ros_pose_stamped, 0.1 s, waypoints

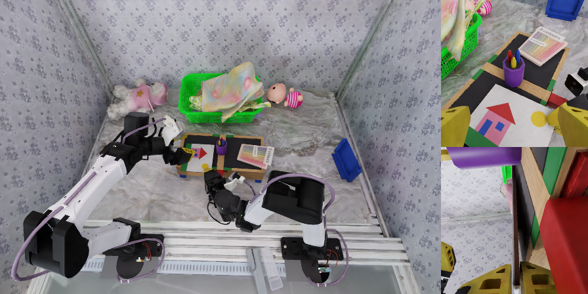R 236 60 107, 88 46 -9, -11 1 -99, 3. L 277 116 218, 40 -79 -47, -89 -46 1, 69. Camera -171 -8 869, 56 2 -83, 3 -100 -1
right_pose: {position: {x: 0.2363, y: 0.0599, z: 0.1074}, orientation: {x: -0.621, y: 0.401, z: -0.333, w: 0.586}}
right_gripper: {position: 0.0033}
left_pose: {position: {x: 0.2769, y: 0.1161, z: 0.2176}, orientation: {x: 0.732, y: -0.444, z: 0.437, w: 0.274}}
left_gripper: {position: 0.0694}

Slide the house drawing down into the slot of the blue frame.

right_pose: {position: {x: 0.2068, y: 0.0612, z: 0.1411}, orientation: {x: -0.620, y: 0.402, z: -0.334, w: 0.585}}
right_gripper: {position: 0.0000}
left_pose: {position: {x: 0.2771, y: 0.1162, z: 0.2175}, orientation: {x: 0.735, y: -0.442, z: 0.437, w: 0.271}}
left_gripper: {position: 0.0698}
